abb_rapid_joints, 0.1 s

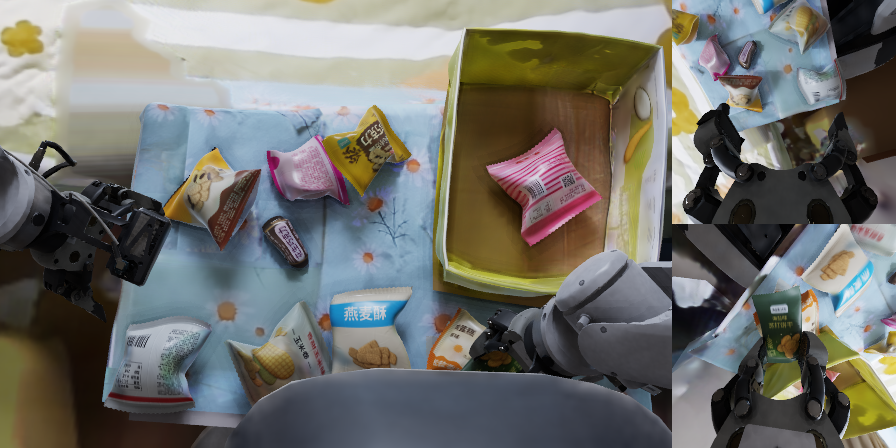R joints 35 -48 -62 -130 -56 -33 17, 202 -155 147, -18 22 -96, 70 72 3, 46. L joints -42 -22 65 -110 65 -49 11, 281 265 193, -15 -48 -87, -95 31 0, 120. Camera 198 33 1054, 16 1 -99, 7 -100 0
T_ROB_R: MoveAbsJ [35.5,-48.4,-61.9,-130.1,-55.7,-32.9,16.6], vmax, fine, tool0;
T_ROB_R: g_MoveTo 46.1;
T_ROB_L: MoveAbsJ [-41.7,-21.9,65.2,-110.1,64.9,-49.4,11.3], vmax, fine, tool0;
T_ROB_L: g_MoveTo 119.9;

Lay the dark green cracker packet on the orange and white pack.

T_ROB_R: MoveAbsJ [33.8,-48.8,-61.9,-129.1,-56.6,-32.1,16.6], vmax, fine, tool0;
T_ROB_R: g_MoveTo 41.4;
T_ROB_L: g_MoveTo 120.3;
